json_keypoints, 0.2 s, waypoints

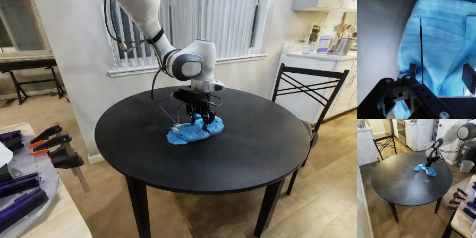R 645 -191 36, 1 2 -100, 1 100 2, 61. Camera 120 -565 411, 64 61 -47, 68 -73 -2
{"arm": {"points": [643.9, -192.7, 155.5, 644.4, -231.5, 34.9, 644.9, -150.2, 36.2]}}

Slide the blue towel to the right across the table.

{"arm": {"points": [645.8, -194.9, 187.0, 645.6, -238.9, 66.8, 644.7, -149.9, 67.2]}}
